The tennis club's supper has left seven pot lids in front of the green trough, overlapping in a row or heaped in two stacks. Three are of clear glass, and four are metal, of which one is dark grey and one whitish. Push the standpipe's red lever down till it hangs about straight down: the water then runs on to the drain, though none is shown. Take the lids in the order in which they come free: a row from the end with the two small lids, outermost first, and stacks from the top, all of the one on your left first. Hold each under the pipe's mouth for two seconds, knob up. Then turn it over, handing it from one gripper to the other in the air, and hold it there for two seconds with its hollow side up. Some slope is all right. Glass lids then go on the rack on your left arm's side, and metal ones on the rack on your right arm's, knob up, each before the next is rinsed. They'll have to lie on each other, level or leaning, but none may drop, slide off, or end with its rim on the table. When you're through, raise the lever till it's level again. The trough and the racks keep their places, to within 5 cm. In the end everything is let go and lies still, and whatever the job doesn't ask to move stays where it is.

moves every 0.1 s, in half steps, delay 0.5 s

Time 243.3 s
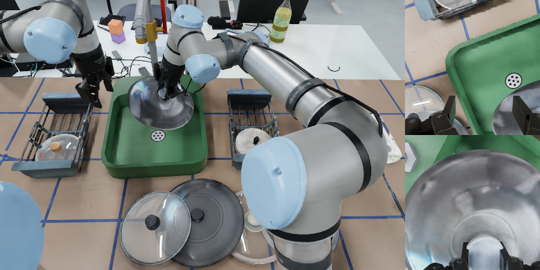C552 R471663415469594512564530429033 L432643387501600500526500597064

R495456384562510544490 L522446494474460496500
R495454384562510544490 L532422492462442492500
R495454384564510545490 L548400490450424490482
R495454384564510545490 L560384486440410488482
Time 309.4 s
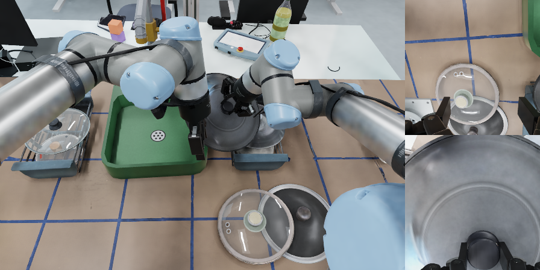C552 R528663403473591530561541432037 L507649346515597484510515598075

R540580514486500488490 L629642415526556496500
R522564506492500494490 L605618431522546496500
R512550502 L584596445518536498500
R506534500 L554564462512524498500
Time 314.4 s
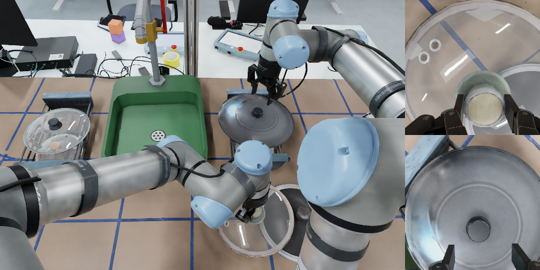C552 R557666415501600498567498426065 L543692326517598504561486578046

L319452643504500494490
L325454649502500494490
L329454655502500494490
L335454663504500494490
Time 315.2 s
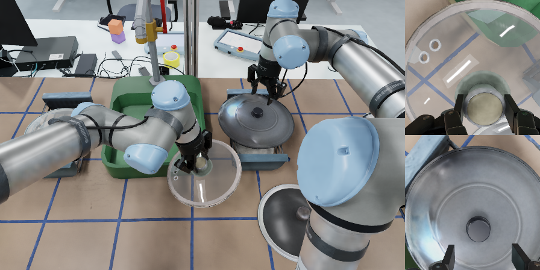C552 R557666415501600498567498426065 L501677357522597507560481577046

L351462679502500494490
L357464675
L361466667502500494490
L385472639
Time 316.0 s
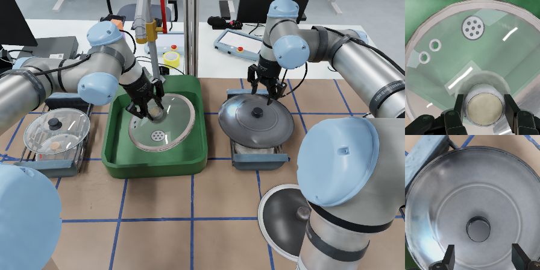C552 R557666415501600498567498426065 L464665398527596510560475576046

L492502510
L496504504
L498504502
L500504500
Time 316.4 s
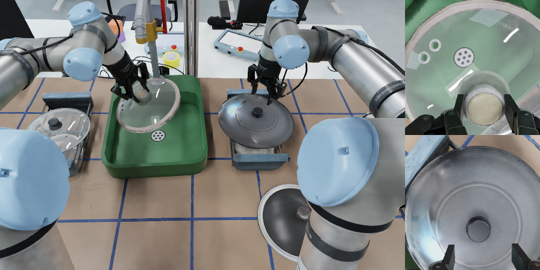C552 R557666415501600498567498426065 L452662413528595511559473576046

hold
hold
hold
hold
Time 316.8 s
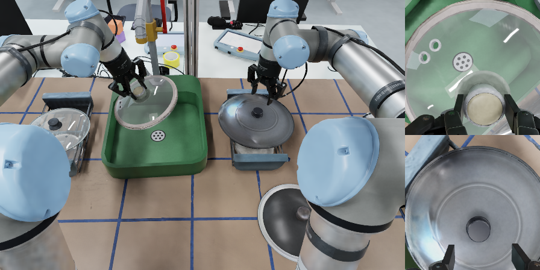C552 R557666415501600498567498426065 L451662415529595511559473576046

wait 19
L512498490508498496490
L524494482514498494490
L552486458528494484490
L579480437540492478490
R492486496496508500500 L603474419552488470490
R486472490492516500500 L617470405558488466490
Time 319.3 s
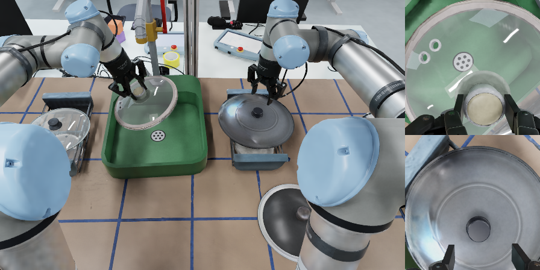C552 R557666415501600498567498426065 L451662415529595511559473576046

R468438478482536500500 L623468399562486464490
R452410468476552498500 L623466397562488464490
R434382453466570498500 L621466397562488464490
R418360443460584496500 L617466399560488464490
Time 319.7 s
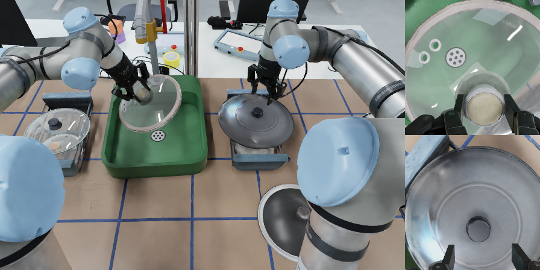C552 R557666415501600498567498426065 L456661411533592521556463574046

R405350431454594496481 L613466401558488466490
R395344423452600496481 L611466401556488466490
R383348415450602496481 L609466403556488466490
R375354409450604496490 L609466403556488468490
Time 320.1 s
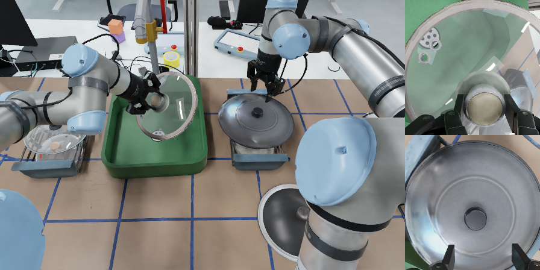C552 R554659413501600492557493418065 L470657400543578545545438564046

R367362405450604494495 L609468403556488468490
R361368403450604494500 L609468403556488468490
R367394405454592496500 L593472415548490470490
R375420407458582496500 L579476427540492474490
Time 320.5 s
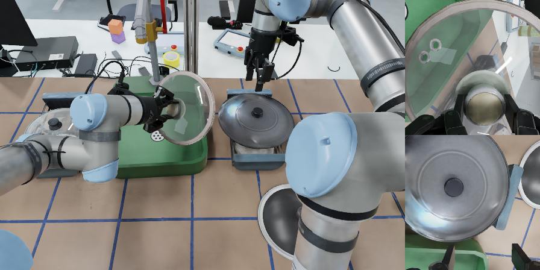C552 R543642406495597475523477406059 L484653389550558565532419548046

R399470417470560498500 L552484448528496482490
R419512427480542498500 L532492466518498488490
R442538438488524498500 L516496480510498494490
R456554450494512500500 L508500490
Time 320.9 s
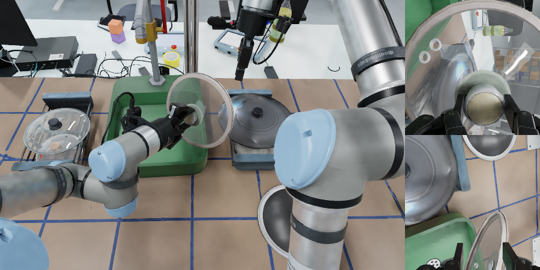C552 R528625395483590461482458411047 L497649379552535578519406529046

R472542466496506500460 L504502494
R484528478498502500460
R492514488500502500460
R496506494
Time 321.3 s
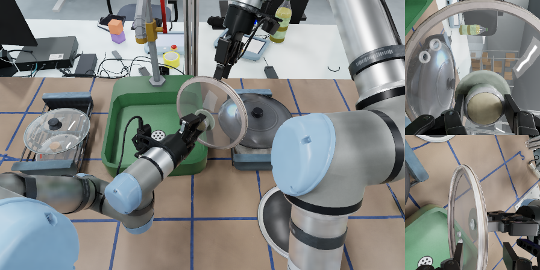C552 R515619385472584455458447427047 L505647372552519583511402516046

R498502498500500500466
R498500498500500500480
R498498498500500500483
R498498498500500500483
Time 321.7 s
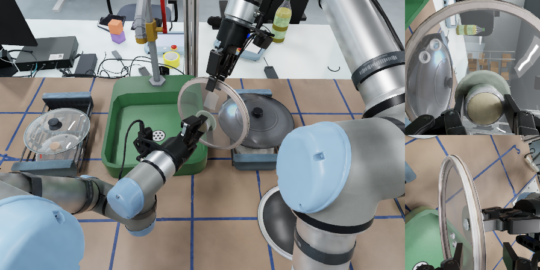C552 R511624380470584454455445429040 L505647371552517584510401514046

R498498498500500500483
hold
L498500502498500500529
L498500502498500500529
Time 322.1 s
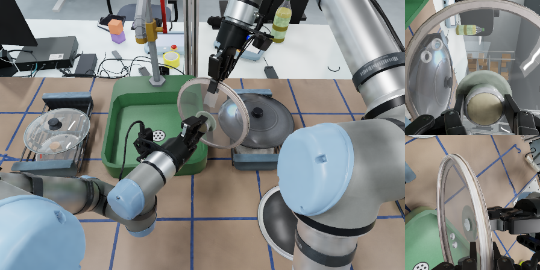C552 R511625380470584454455445429017 L505647370552517584509401514046

L498502502498500500529
L498500502498500500529
L492498490500500500525
L488494480500500500510
L472496454
L459498432
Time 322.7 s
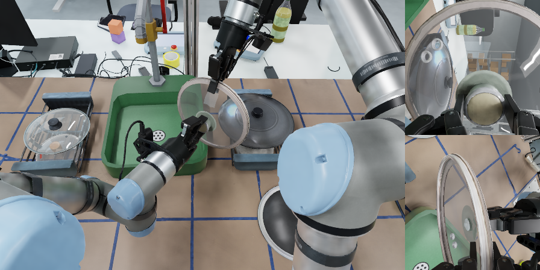C552 R511625380470584454455445430017 L505647370552517584509401514048

R494506504506494496490 L461530434
R490512506512486492490 L466560444
R478524514530470484490 L476570462
R466536522544456478490 L486570476
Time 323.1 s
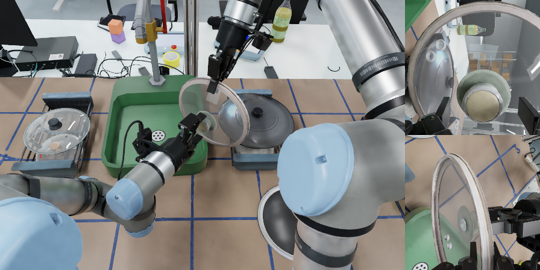C552 R511625379470584454455445429016 L505647370552518584510402515075

R454548528560442474490 L492552486
R446556534572432473490 L496534492
R438558538582426477490 L498518496
R434560539588424481490 L500510498
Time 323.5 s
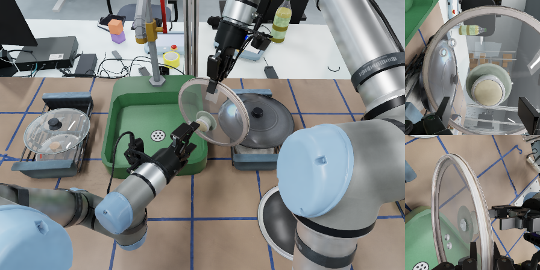C552 R510625380472585455456447427016 L500650362552518584509402515075

R432560539590424489490 L500504500
R432558537590424495490
R434556535588426503490
R434552533586426509490
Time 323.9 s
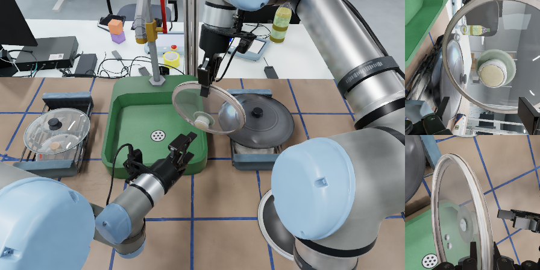C552 R505631383489595472470470410016 L499656360552518584509402515075

R436550531582428515490
R438548530580430519490
R438548528576432525490
R438548528574432531490
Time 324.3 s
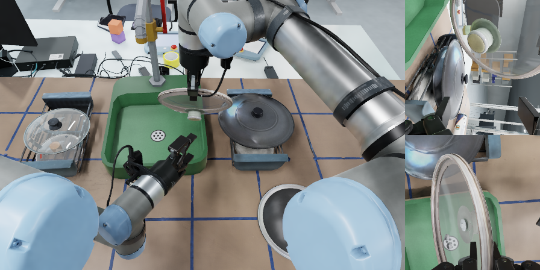C552 R497638388498600507500507400016 L499657360552518584509402515075

R438546526570434537490
R442544526568436539490
R452538520556444534490
R460534516544454530490
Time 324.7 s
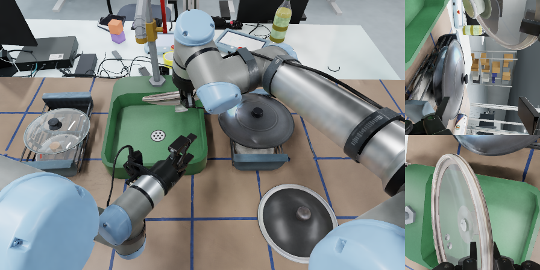C552 R489645392486591538528540413016 L499657360552518584510402515075

R476524508530470520490
R486516504518482512490
R494510502510490506490
R498508502504496504490
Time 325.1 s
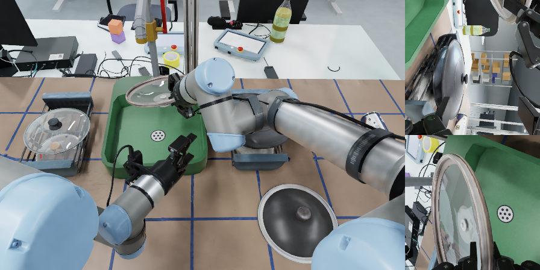C552 R481650396460574555541568439016 L499657360552518584510402515075

R500506502
R502506502
R502504502
hold
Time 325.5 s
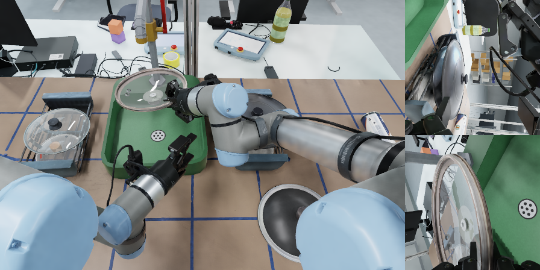C552 R477653397445560558541580456016 L499657360552518584510402515075

hold
hold
hold
hold
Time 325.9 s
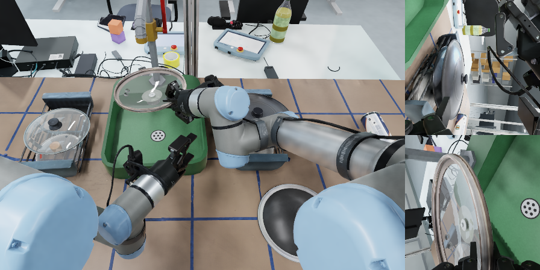C552 R477653397443559558541581458016 L499657360552518584510402515075

hold
hold
hold
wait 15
R506498498494506494490
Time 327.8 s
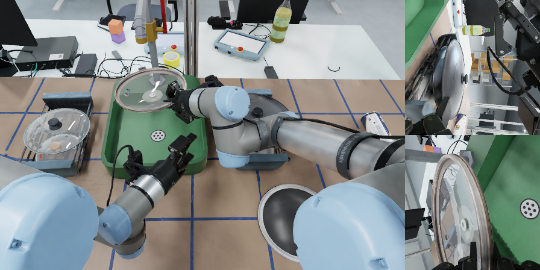C552 R477653397443559558541581457016 L499657360552518584509402515075

R512492494490512490490
R526482488476526480490
R538472482464540470490
R550464478450552466490
R560456472442560462490
R564452469436564463490
R568448465432566465490
R568446463428568469490
R568444463424568473490
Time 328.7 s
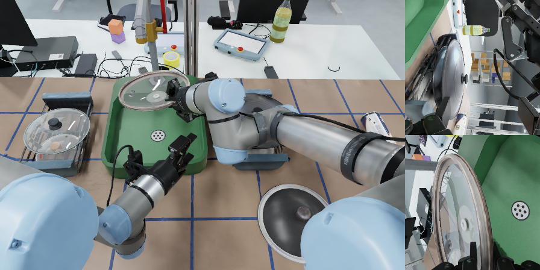C552 R479652396453568557542574447016 L499657360552518584510402515075

R568446461420570479490
R570446459416572483490
R574444459412574491490
R574440457410578497490
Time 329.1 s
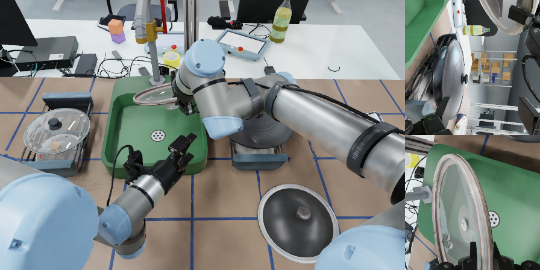C552 R486647393478586545534550420016 L499657360552518584510402515075

R572438457408578505490 L500488498
R572436457408580513490 L498474496
R568438459412578519490 L496448492
R564440463416576525490 L494424490
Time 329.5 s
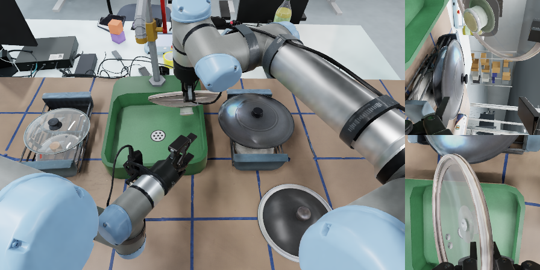C552 R494640389495598518511519402016 L499657360552518584510402515075

R552450470432562523490 L494422490
R540460478446550522490 L494426490
R526474486464534516490 L494446494
R516484492478520510490 L496464496
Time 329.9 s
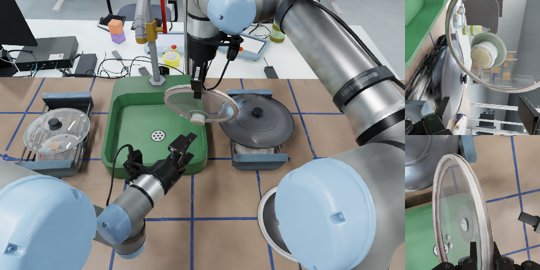C552 R503633384494598482480482404016 L499656360552518584510402515075

R510494496488512506490 L498480498
R506498498494506502490 L498488500
L500494500
hold
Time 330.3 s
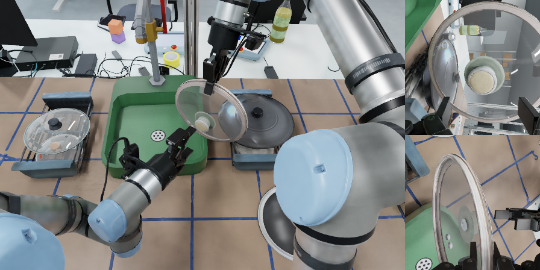C552 R509626380477588458459452422016 L498647359552518584509402515075

hold
hold
hold
hold
